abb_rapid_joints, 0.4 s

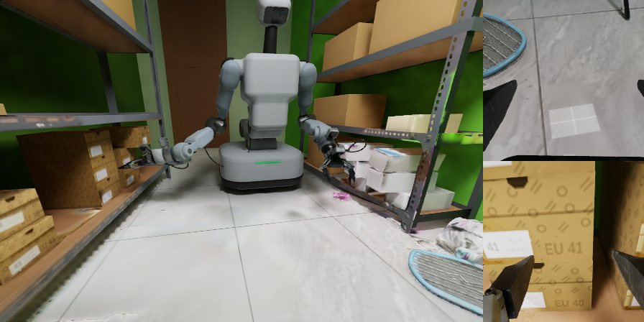R joints -90 77 63 90 36 11 56, 115 -766 152, -4 -98 -21, -100 4 -1, 74. L joints 92 -70 -25 -115 -18 27 -4, 421 197 119, 81 -16 -57, -17 -99 3, 101. Camera 1021 -325 401, -95 15 -27, 16 99 -1
T_ROB_R: MoveAbsJ [-89.6,77.1,62.7,89.9,36.0,11.0,55.6], vmax, fine, tool0;
T_ROB_R: g_MoveTo 73.8;
T_ROB_L: MoveAbsJ [91.8,-70.3,-24.6,-115.0,-17.6,27.1,-3.7], vmax, fine, tool0;
T_ROB_L: g_MoveTo 101.4;

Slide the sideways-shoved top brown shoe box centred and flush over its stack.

T_ROB_R: MoveAbsJ [-114.1,82.3,64.6,106.2,47.0,15.2,47.8], vmax, fine, tool0;
T_ROB_R: g_MoveTo 71.5;
